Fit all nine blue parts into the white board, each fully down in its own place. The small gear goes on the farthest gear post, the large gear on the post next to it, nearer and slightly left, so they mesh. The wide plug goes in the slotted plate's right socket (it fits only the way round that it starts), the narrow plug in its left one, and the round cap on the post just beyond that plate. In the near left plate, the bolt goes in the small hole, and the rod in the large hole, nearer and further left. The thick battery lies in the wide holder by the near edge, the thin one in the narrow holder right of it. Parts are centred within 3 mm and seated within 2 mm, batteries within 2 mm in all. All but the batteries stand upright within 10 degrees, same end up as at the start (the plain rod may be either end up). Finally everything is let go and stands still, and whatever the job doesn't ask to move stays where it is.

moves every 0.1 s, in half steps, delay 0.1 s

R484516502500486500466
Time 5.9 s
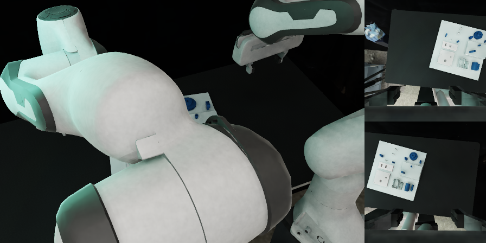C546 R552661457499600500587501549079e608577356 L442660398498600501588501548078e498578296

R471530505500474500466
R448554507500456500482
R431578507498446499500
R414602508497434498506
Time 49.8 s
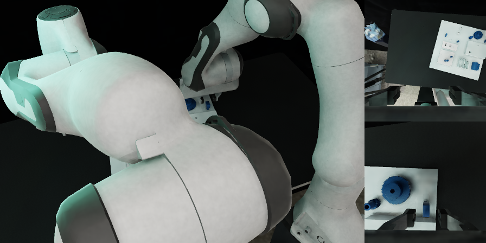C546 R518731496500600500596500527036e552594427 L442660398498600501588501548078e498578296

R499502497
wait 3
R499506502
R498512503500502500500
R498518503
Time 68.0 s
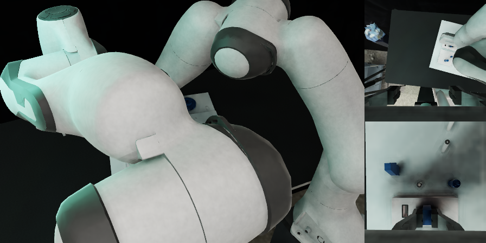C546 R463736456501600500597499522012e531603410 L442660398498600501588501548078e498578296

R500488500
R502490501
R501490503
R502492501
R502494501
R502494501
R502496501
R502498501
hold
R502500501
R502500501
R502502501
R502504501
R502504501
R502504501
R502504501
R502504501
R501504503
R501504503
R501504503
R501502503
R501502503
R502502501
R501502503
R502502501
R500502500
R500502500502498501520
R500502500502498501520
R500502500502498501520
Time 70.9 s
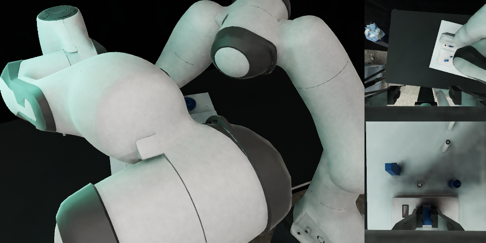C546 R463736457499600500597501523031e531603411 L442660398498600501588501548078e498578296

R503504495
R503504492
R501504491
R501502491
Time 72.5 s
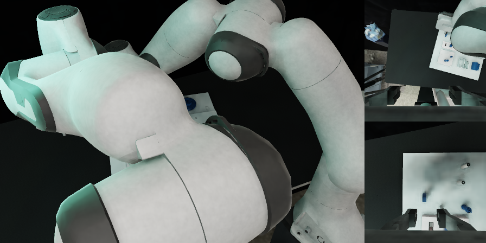C546 R448729469498600500597502525032e528608414 L442660398498600501588501548078e498578296

R490514515501498496500
R494500513
R495492511
R498492511
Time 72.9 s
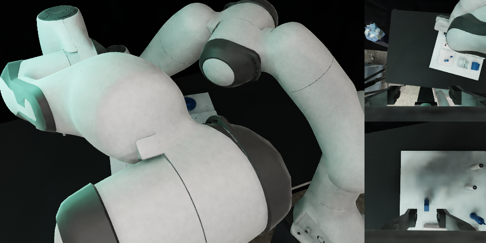C546 R447732469498600500597502525032e526612415 L442660398498600501588501548078e498578296

R498494511
R499496509
R500498507
R501498506
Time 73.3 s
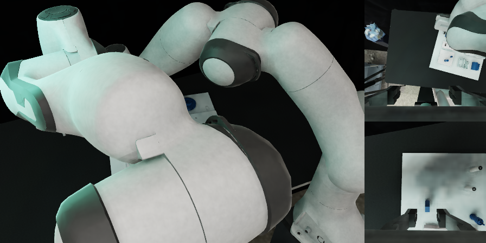C546 R446731470498600500597502526032e527612415 L442660398498600501588501548078e498578296

R501498506
R499498504
R499500504
hold
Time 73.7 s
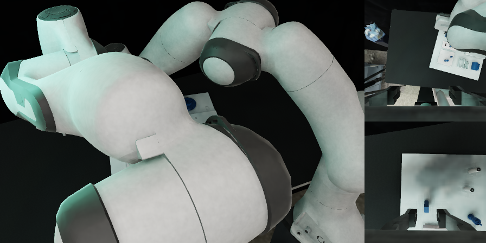C546 R447731471499600500596501526032e527612416 L442660398498600501588501548078e498578296

hold
hold
hold
hold
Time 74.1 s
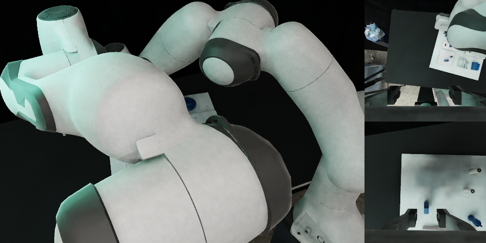C546 R446731471500600500596500526032e527613416 L442660398498600501588501548078e498578296

hold
hold
R496506502
R493512503
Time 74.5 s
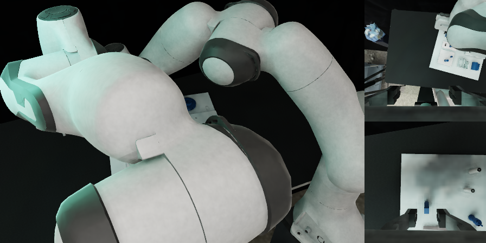C546 R446731471500600500597500526032e527613416 L442660398498600501588501548078e498578296

R493518503
R496522502
R499522502
R500518500
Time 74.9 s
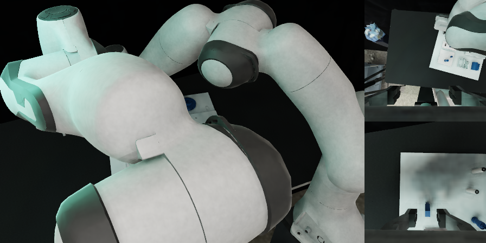C546 R446734471500600500597500526032e526614417 L442660398498600501588501548078e498578296

R500512500
R499506502
R497504501
R497504501
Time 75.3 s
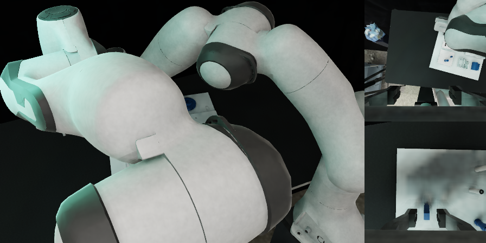C546 R446735470501600499597499525032e525615417 L442660398498600501588501548078e498578296

R499504502502502501500
R499504502
R498504503
R498504503
R498504503
R499504502
R499504502
hold
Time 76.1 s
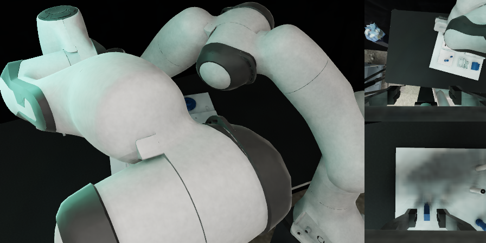C546 R446736470501600499597499525032e525616417 L442660398498600501588501548078e498578296

hold
hold
hold
hold
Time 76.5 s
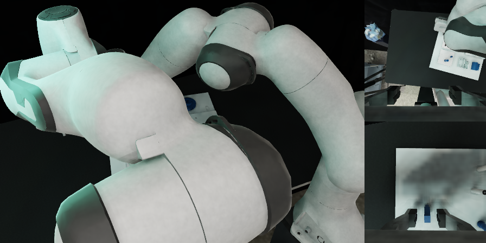C546 R446736471500600500597500525032e525616417 L442660398498600501588501548078e498578296

hold
R500500500500500500468
R501500498500500500468
R501500498500500500485
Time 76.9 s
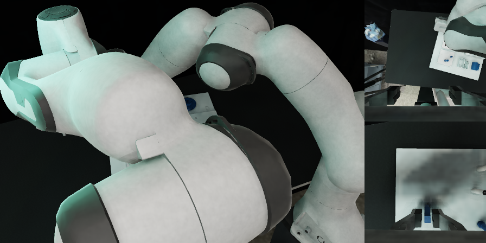C546 R446736471500600500597500525008e525616417 L442660398498600501588501548078e498578296

R501500498500500500493
R501500498500500500493
R501500498500500500493
R504484498
R507468497
R506444494
R507422493
R529422452
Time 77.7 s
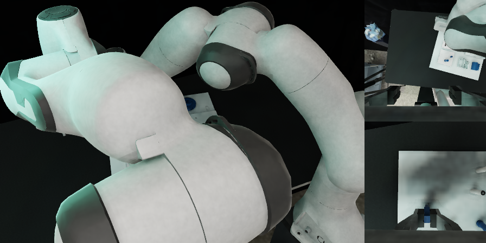C546 R445733471499600501597501525008e526614416 L442660398498600501588501548078e498578296

R555432409
R567466393496502495493
R570496393
R558516426
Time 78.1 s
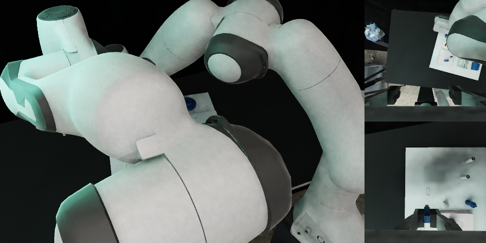C546 R449727460500600500597500524008e528607412 L442660398498600501588501548078e498578296

R544524455
R530520479500502500493
R520510492
R512504496
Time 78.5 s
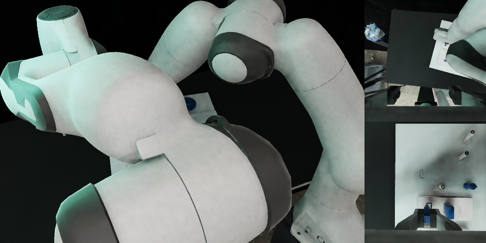C546 R453732455500600501597500524008e529604409 L442660398498600501588501548078e498578296

R508500495
R507500497
R507500497
R507500497
R507502497
R507502497
R505502496
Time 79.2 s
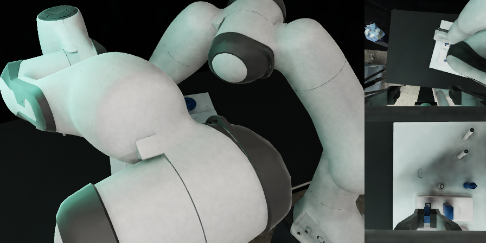C546 R454732455500600501597500524008e529604409 L442660398498600501588501548078e498578296

R504502498
hold
hold
hold
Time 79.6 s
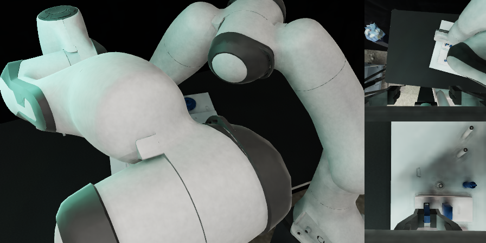C546 R455733455500600501597500523008e529604409 L442660398498600501588501548078e498578296

hold
hold
R498500499
hold
hold
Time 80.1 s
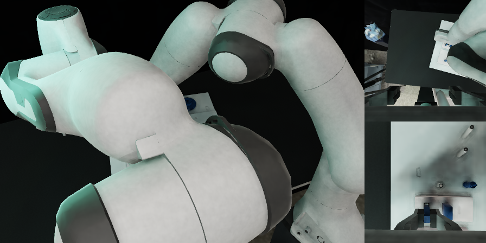C546 R454733454500600500597500523008e529605409 L442660398498600501588501548078e498578296

R499500502
R499502502
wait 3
R497504501
R497504501
R497504501
R499506502
R499506502
R499506502
R499506502
R499506502
R499506502
R497504501
